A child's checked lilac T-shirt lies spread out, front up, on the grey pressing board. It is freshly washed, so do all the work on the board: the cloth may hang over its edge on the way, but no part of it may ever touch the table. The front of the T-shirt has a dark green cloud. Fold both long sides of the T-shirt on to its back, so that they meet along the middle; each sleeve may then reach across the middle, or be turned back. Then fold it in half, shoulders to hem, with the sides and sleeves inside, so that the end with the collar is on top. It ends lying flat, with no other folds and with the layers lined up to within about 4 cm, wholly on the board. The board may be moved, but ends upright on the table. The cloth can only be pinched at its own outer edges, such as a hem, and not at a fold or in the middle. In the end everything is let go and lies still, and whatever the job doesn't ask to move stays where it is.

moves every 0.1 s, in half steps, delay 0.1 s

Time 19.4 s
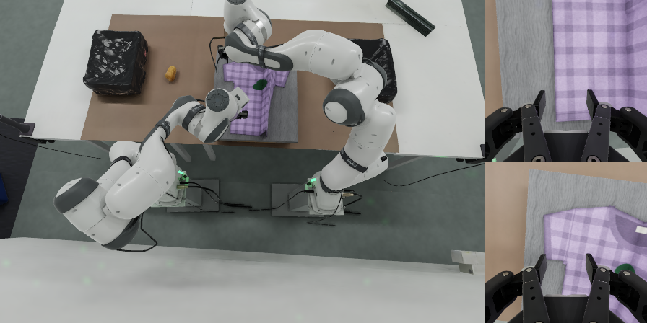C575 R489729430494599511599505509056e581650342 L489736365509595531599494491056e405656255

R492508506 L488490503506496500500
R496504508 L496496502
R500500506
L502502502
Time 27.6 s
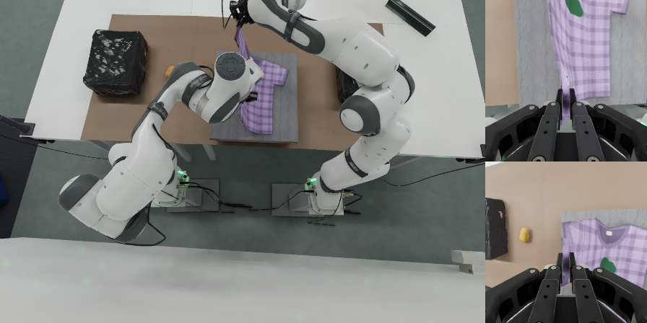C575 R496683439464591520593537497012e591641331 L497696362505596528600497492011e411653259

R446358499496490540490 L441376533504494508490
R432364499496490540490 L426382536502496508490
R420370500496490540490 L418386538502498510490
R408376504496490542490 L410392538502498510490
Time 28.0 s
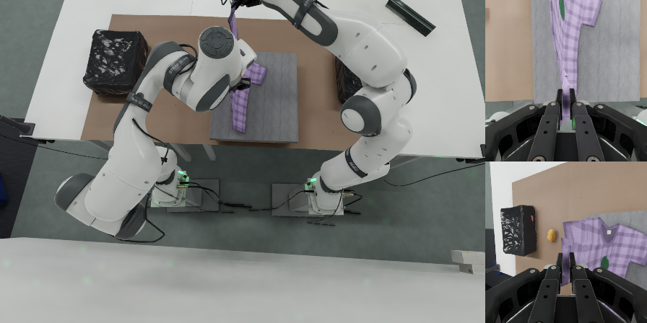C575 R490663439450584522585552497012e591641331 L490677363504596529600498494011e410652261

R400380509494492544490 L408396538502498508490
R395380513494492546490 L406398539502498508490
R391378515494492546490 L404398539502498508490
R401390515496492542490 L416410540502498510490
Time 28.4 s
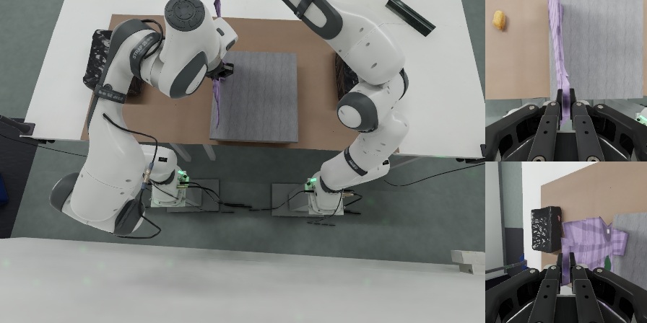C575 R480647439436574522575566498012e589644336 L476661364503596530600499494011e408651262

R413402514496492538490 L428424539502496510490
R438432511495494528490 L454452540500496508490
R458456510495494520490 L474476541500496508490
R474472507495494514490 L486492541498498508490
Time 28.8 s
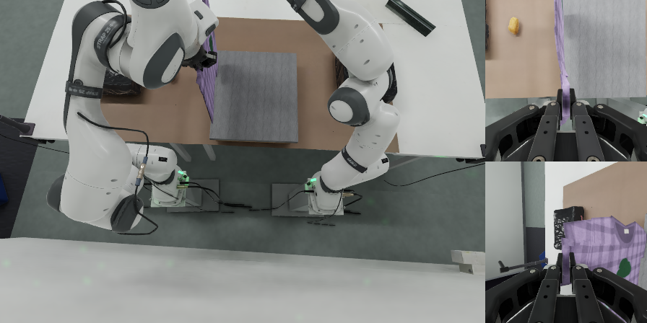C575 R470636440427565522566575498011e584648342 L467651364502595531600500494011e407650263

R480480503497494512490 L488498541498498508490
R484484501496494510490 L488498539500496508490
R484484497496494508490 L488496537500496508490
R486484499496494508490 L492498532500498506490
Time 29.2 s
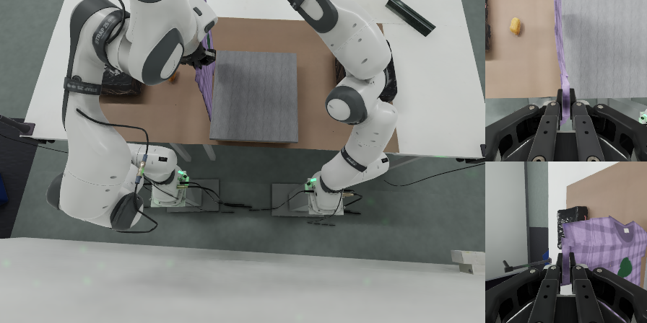C575 R468635441425563521564577498011e583650344 L466650365501595530600501494011e407649264

R490486498498494506490 L497498522
R496490498498496504490 L501498512
R502492496
R504496496
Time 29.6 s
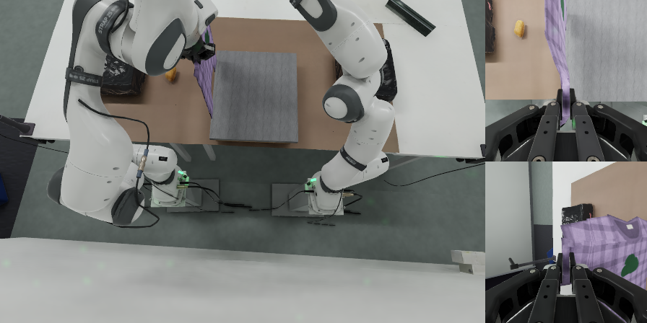C575 R467633442423561519561579497011e582652346 L466650369499596529600503495011e409647267

R504498494 L500500494
R502500496 L498502494
R502502498 L496502496
R502504498 L496502496
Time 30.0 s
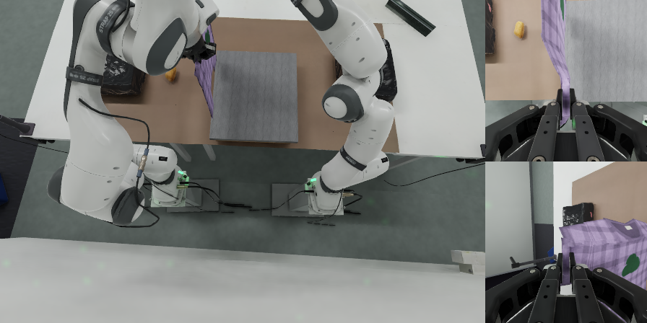C575 R467633441422560518561579497011e582652346 L466650369499595530600503494011e409647268

R502502500 L496502496
R502502500 L496502496
R502502500 L496502496
R502502500 L496502496
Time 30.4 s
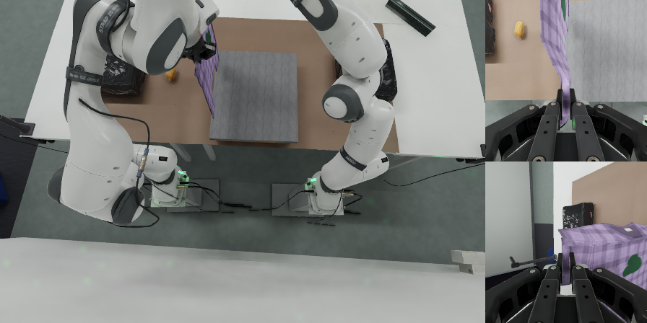C575 R467633441422561518561579498011e581652346 L466650369499595530600503494011e409647268

R502502500 L496502496
R502502500 L496504496
R502502500 L496504496
R502502500 L498504498
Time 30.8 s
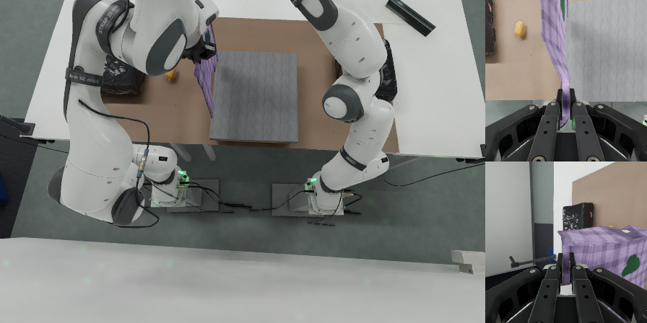C575 R467633441422561518561579498011e581652346 L466649369499595530600503494011e409647267

R502502500 L498504500
L498504502
hold
hold
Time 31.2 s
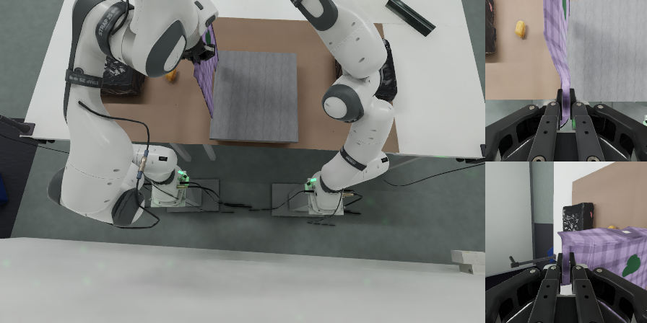C575 R467633441422561518561579498011e581652346 L465650369498595530600503495011e409648267

hold
hold
L504498500
L504498500
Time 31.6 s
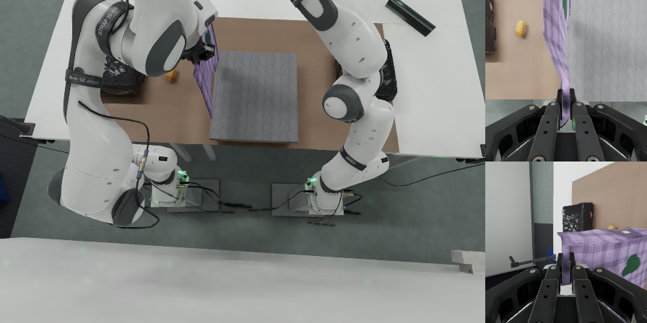C575 R467633441423561518561579498011e582652346 L465650369498595530600503495011e409648267

L504498500
R508528502500500492490 L510524502
R514554501499500486490 L518550501
R540566500499500478490 L540566500500500502490
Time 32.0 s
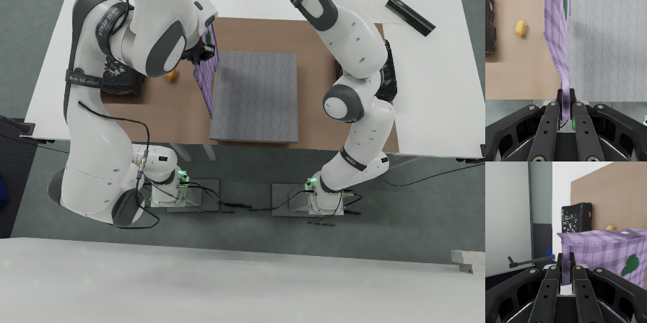C575 R467634441424562518563578498011e582651345 L465651369498595530600504495011e409648266

R562568499501502472490 L560572495
R562548497501502476490 L558554491
R576538496501502476490 L570542489
R586534494501502474490 L576534490500498496490
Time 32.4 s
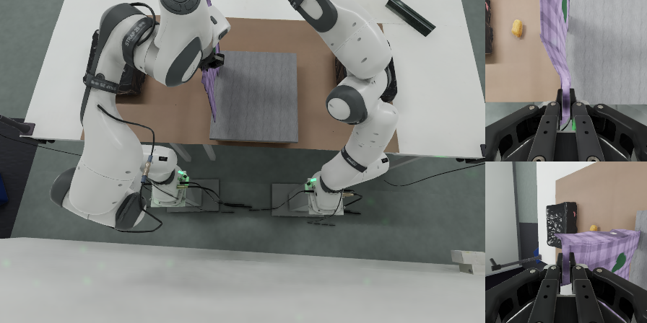C575 R474644441431571517571570497011e585648343 L472661369495595531600507494011e410649265

R574528496503502478490 L570524491
R578534498503500478490 L574530494
R580540498503500476490 L578536498498496494490
R566538499501500480490 L568532503496496494490
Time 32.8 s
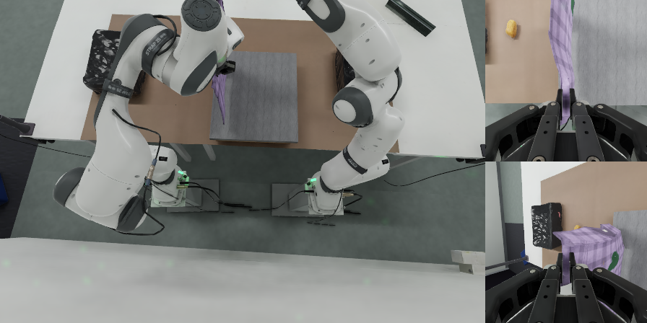C575 R484647441438577517578563497011e588646339 L479664367494594533599508494011e411650264

R568544499501500480490 L570542503494496494490
R572550497501500480490 L574548502494498494490
R562544497503500482490 L566542503494498494490
R570544495503500482490 L578542500494498494490
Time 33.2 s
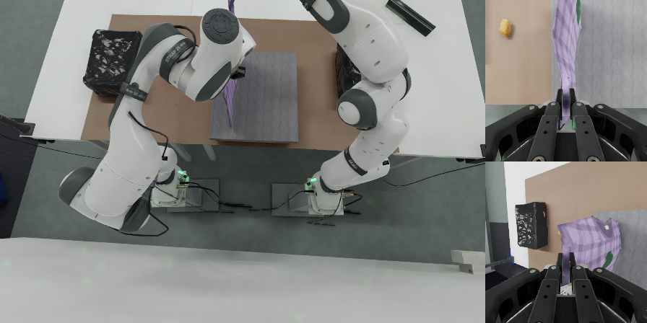C575 R495655441446583516583555497011e591643335 L486671367493594534599510494011e414650264

R576544494503500480490 L588542500492498494490
R566536493503500482490 L582534498492498494490
R570534495503500482490 L592532498492498494490
R574534494503500482490 L602528497492498492490
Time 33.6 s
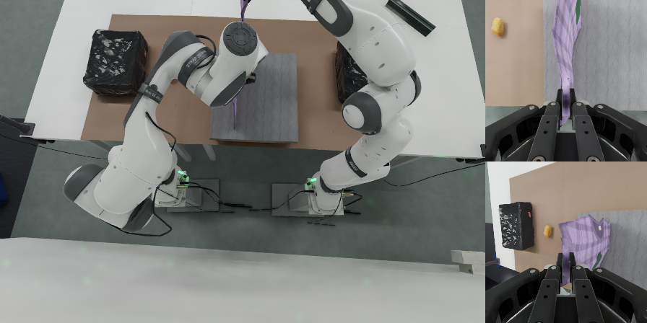C575 R504660440452586517587549497011e594641331 L493677367492594534599511494011e417649266

R564528495501500484490 L594518496492498492490
R566534495501500484490 L600524495492498492490
R568542495503500484490 L604528495490498490490
R556536495503498486490 L592524494490498490490
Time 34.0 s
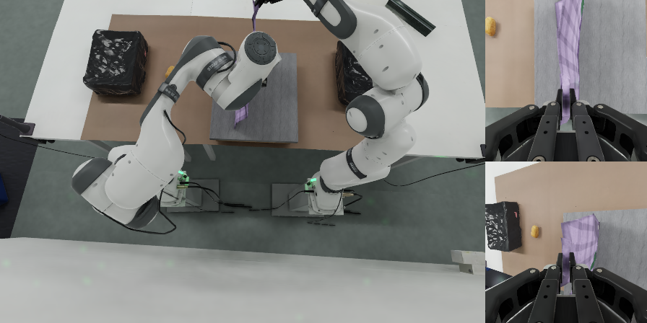C575 R515666440459590516590543496011e596639327 L504683367490593535599512495011e421648269

R556546495503498486490 L594532492490500490490
R556552497503500484490 L594540490490500490490
R544546500505500486490 L584534490490500490490
R546550502505500488490 L586540488490498490490
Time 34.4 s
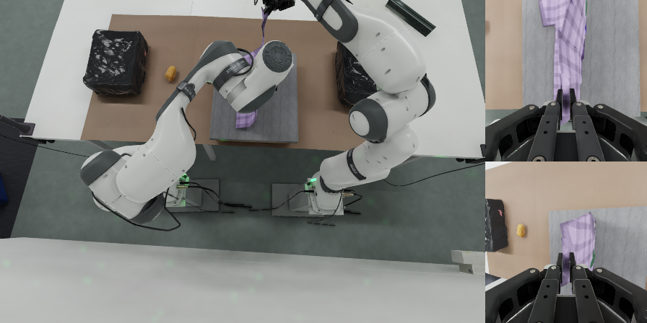C575 R522672439464592515593537496011e597637323 L512689368490593535599512495011e425648272

R546556504507498488490 L590544488490498490490
R540546506508498490490 L581534486490498490490
R538548506508498490490 L579536486490500490490
R534544504506500490490 L573532484489500488490
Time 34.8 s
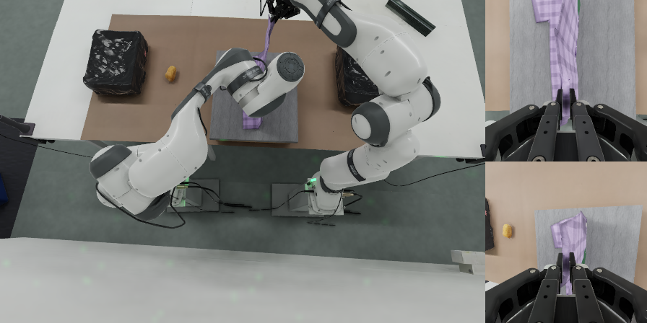C575 R529681438468594514594533496011e598636320 L520697368489593535599513495011e429648275

R530540505506500490490 L569528485489498488490
R526534507508498492490 L565522483489498488490
R520526507508498494490 L559516481489498488490
R516518507508498494490 L557508481489500488490
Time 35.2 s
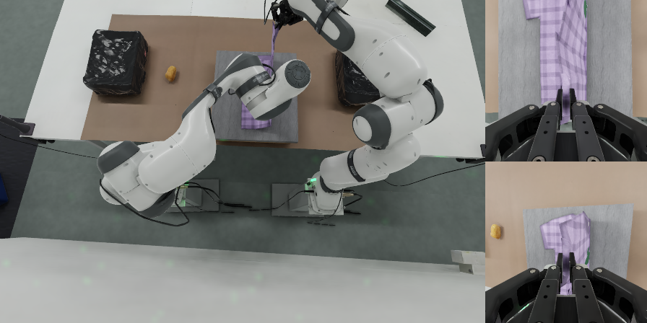C575 R534688438471595514595530495011e599636318 L525704368489593535599513495011e432648277

R512514507508498494490 L553502479489500488490
R508510510508498494490 L551500480489498488490
R508508510508498496490 L549498480489498488490
R508508510508498496490 L549498480489498486490
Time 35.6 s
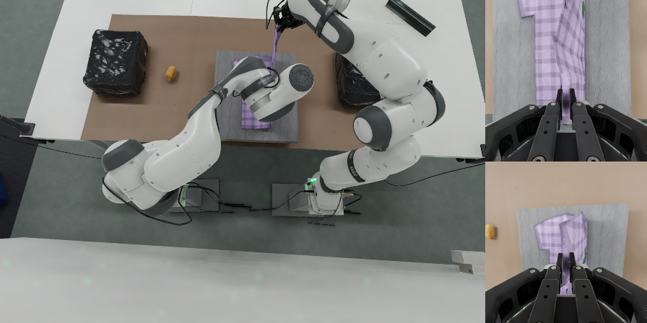C575 R537691438473595514596528495011e599636317 L528708368489593535599514495011e435648278

R509508512508498496490 L549498480489500486490
R504504510506498496490 L545494478489500486490
R500500510506498496490 L541490478489498486490
R499494512506498496490 L539486476489498486490
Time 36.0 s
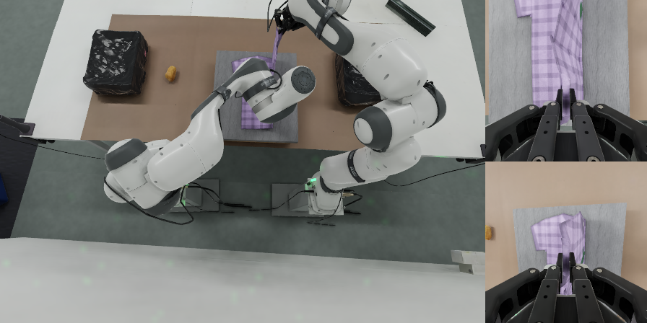C575 R538693437473595514596528495011e599635316 L529709368489593535599514495011e436649279

R497492512508498496490 L537486476489498486490
R497492512508498498490 L537484476489498488490
R497492512508498498490 L537486476489498488490
R494494508506498498490 L531486480490500490490
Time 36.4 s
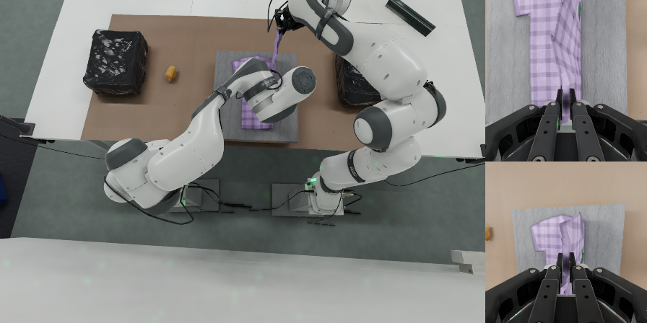C575 R539693438474595516596527495011e599635316 L531709367491593535599512496011e436648280

R494496506 L519490487490500492490
R496498504 L508494494492500496490
L500500496
L496504496
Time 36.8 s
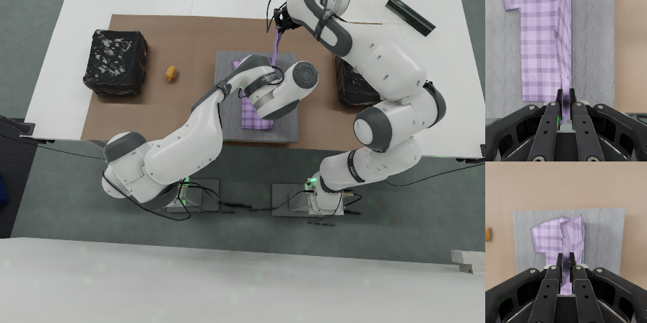C575 R538693439475595517596526497011e599635316 L534707366495595531600507495011e435647282

L494504496
L494502496
L494500498
L494498502
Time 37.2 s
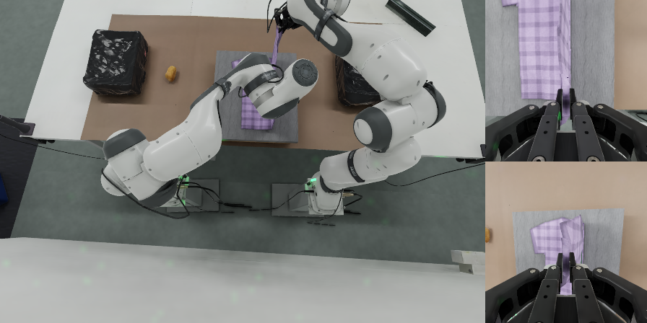C575 R538693439475595517596526496011e599635316 L534708365495596529600507494011e435646284

L494498504
L496498504
L496496506
L496496506
R508518496500498498490 L510516500
R520536491500500496490 L526534491
R527560485500500492490 L539556484
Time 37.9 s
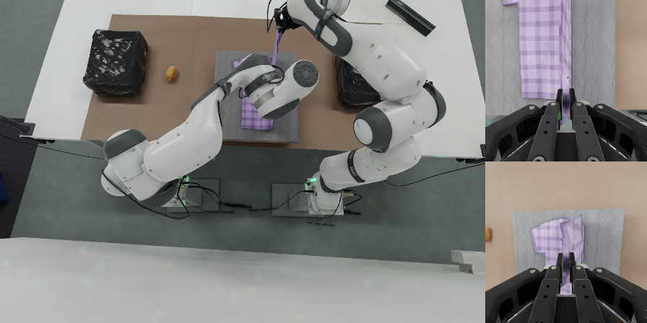C575 R538693439475595517597526497011e599635316 L535709364494596529600508495011e435646284

R533576480500500490490 L549568484
R509580478500498490490 L536570490
R485576479500496490490 L518564497
R459566482502496492490 L496556504504500494490
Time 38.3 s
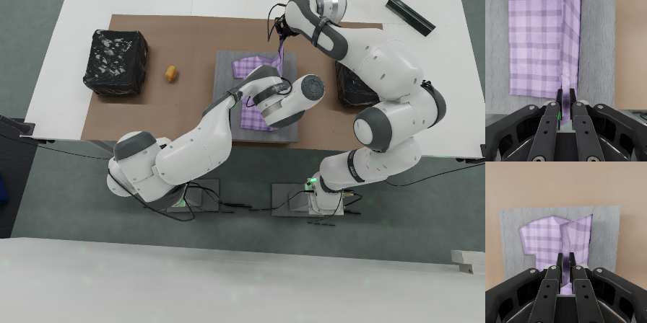C575 R541703438479596516598522497011e599635316 L539718361491595529599511495011e439649283

R441560489502496492490 L480554505502500494490
R436562495500498494490 L478554503502502492490
R436568499 L476552499500502492490
R446576503498500496490 L484552497500504492490
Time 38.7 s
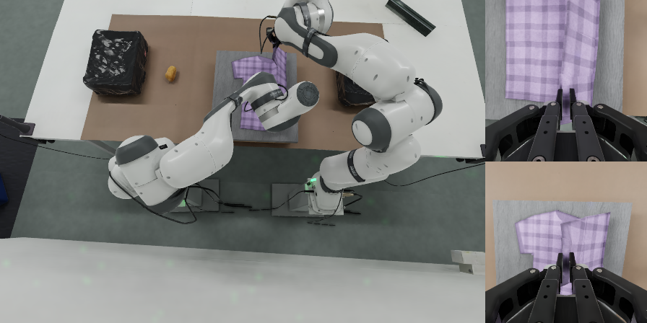C575 R533711436482597517598518502011e597636318 L536725362491595530599511497011e440650281

R454580504 L490554496500504494490
R462582504498500496490 L496554498500504494490
R464580502498500496490 L500556498502504494490
R470578499498500496490 L504554498502504494490
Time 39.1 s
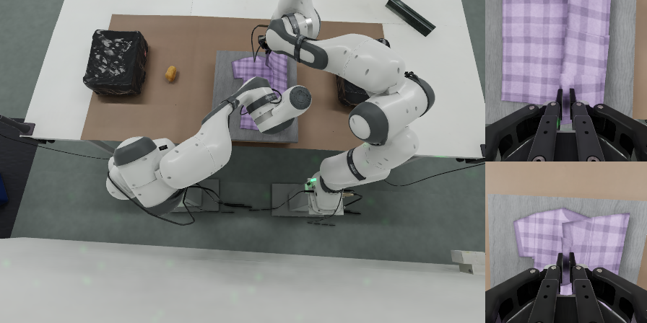C575 R527721436484597516599516505011e596637323 L534732363492595530599510497011e439650280

R472578497498500496490 L506552498502504494490
R478576497 L508546500502504494490
R482572497500502498490 L508540502502504496490
R488554497 L508530502502504496490
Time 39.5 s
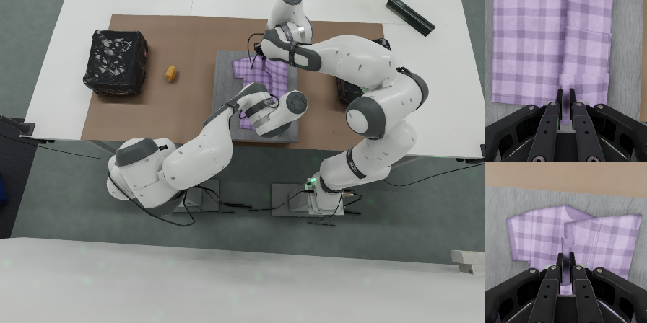C575 R524731436485598515599514508011e595639328 L534738362492595530600509497011e439650279

R490548496500502498490 L510526502502504496490
R492544494 L512524501502504494490
R492542494 L512522499502504494490
R492538494 L510520500502504494490
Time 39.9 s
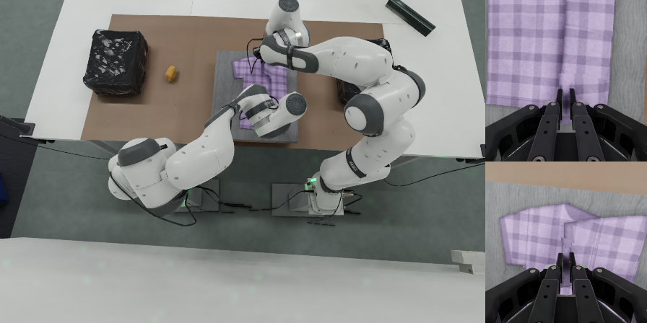C575 R523737437485598515599514509011e595640330 L534741363492595530600509497011e440651279

R494536494 L510518500502504496490
R494534496500504498490 L510518500502504496490
R494534496 L512518499502504496490
R492534494 L512518499502504494490
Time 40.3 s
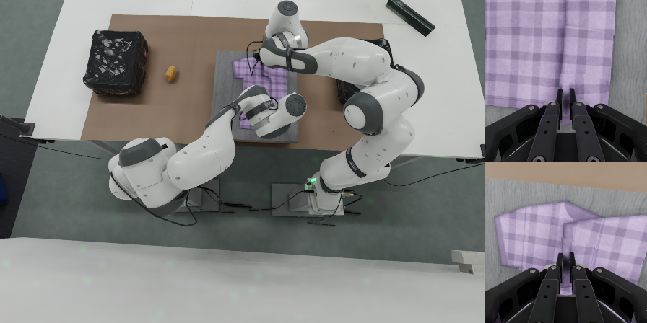C575 R523740437485598515599513510011e594640331 L534742363492595529600509497011e441651279

R492536494498504498490 L512518499502504494490
R492532494 L512514499502504494490
R494526496 L510512500502504496490
R494520496 L510510500502504496490
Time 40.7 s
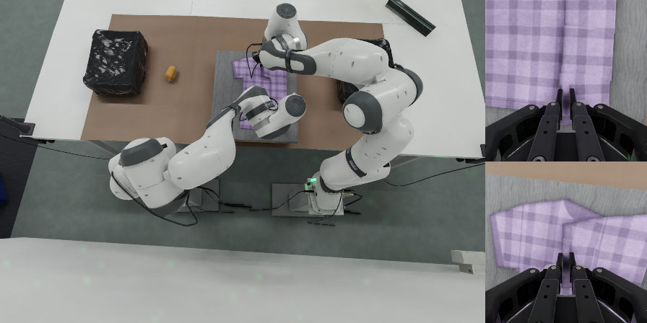C575 R523742436486598515599513510011e594641332 L534743363492595529600509497011e441651279

R494516496 L510510500502504496490
R494514496 L512510499502504494490
R494514496 L508508498502504496490
R494514498 L504506500
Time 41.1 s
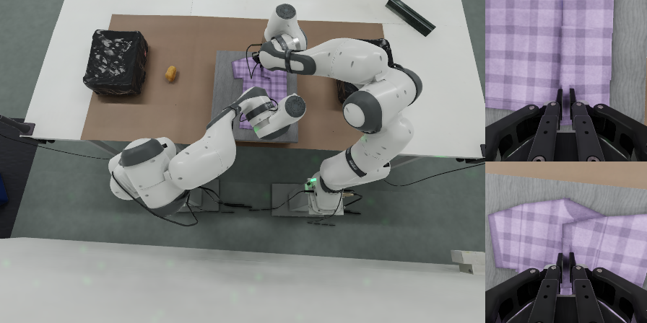C575 R523743436486598515599513510011e594641333 L535744363494595530600507497011e442652279

R498512498
R502506502
R504502502
R504498502
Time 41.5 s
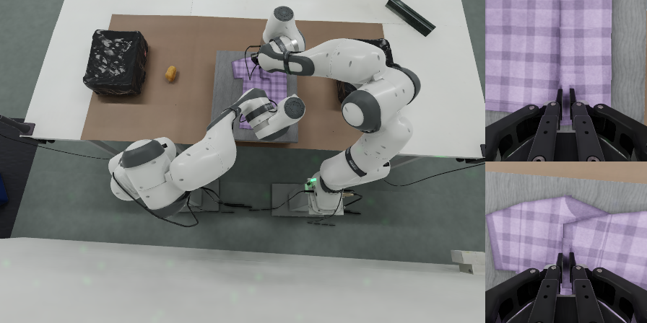C575 R522745436486598514599513508011e594641333 L535745363495595531600507496011e442652278

hold
hold
hold
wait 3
R500498500500500500540 L500498498500500500540
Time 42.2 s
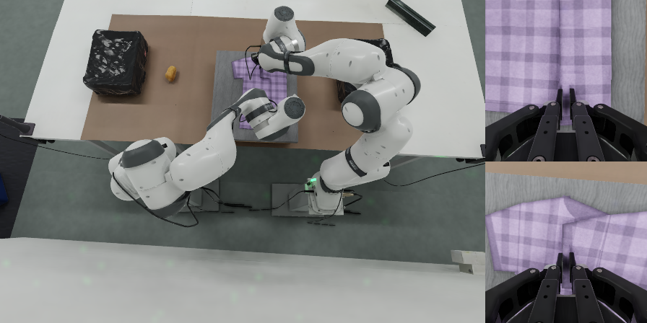C575 R522745436486598515599513508011e594641333 L535745363495595531600507495011e442652278

R500498500500500500540 L498498498500500500540
R500498500500500500540 L498500498500500500540
R500498500500500500533 L498500500500500500534
R500498500500500500520 L498500500500500500520
